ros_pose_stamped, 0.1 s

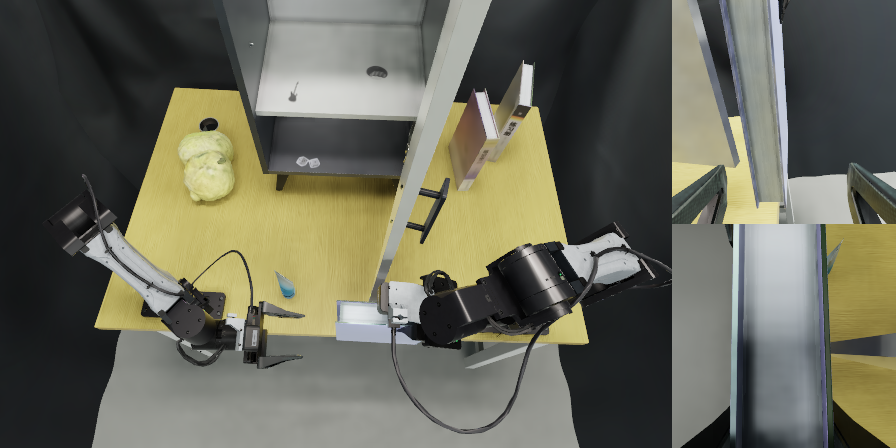R -85 -93 347, 6 51 -86, 100 -1 6, 36. L -101 92 235, 2 -100 6, -99 -3 -11, 71. Camera -232 18 997, 43 1 -90, 4 -100 1
right_pose: {position: {x: -0.0846, y: -0.0928, z: 0.3466}, orientation: {x: -0.678, y: -0.686, z: -0.208, w: 0.165}}
right_gripper: {position: 0.0361}
left_pose: {position: {x: -0.1008, y: 0.0922, z: 0.2346}, orientation: {x: 0.465, y: -0.505, z: 0.547, w: 0.480}}
left_gripper: {position: 0.0713}

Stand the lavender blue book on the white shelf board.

right_pose: {position: {x: -0.0992, y: -0.0581, z: 0.3535}, orientation: {x: -0.667, y: -0.695, z: -0.189, w: 0.191}}
right_gripper: {position: 0.0000}
left_pose: {position: {x: -0.0979, y: 0.0970, z: 0.2569}, orientation: {x: 0.464, y: -0.450, z: 0.553, w: 0.525}}
left_gripper: {position: 0.0717}
